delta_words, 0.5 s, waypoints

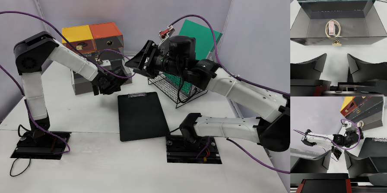R -44 339 567, -79 12 60, 47 74 48, 50. L -210 583 751, -30 43 85, 94 1 33, 74. Camera 637, 0 65 76, 100 0 0

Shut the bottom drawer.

R right 0 close 1 L right 2 down 5 tipaway 5 ccw 1 tipleft 1 close 1
